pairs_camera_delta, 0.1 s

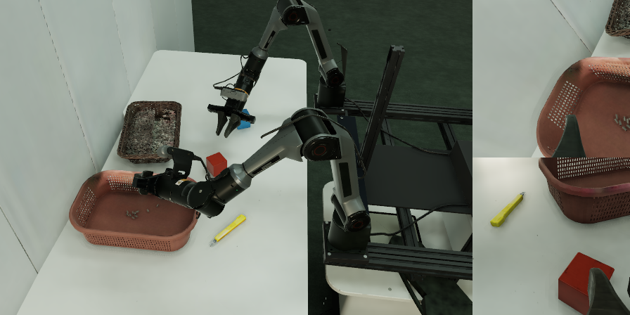R -43 -81 1325, -38 86 -34, -91 -28 30, 21. L -213 54 1020, -68 -14 72, 70 15 70, 59. Camera 968, 1 -73 -69

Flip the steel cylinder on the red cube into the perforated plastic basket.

R: position x=+0 y=+0 z=+0 rotation rx=+0.0 ry=-0.1 rz=-0.1 grip=+1 | L: position x=+8 y=+7 z=+0 rotation rx=-0.5 ry=+0.6 rz=-2.0 grip=+1
